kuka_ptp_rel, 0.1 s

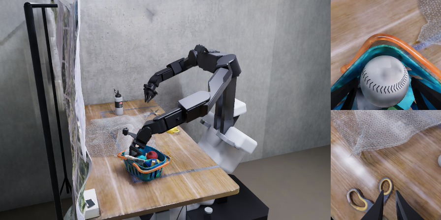R joints 9 68 11 -101 -55 25 35, 346 -372 117, 49 38 -78, 65 -76 3, 18. L joints 63 -33 -64 27 60 -35 -42, 643 369 97, 44 -23 -87, -47 -88 0, 85. Camera 947 1686 824, -32 -88 -34, -94 34 0

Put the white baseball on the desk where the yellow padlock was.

R: GRIP(18.3)
L: GRIP(85.7)
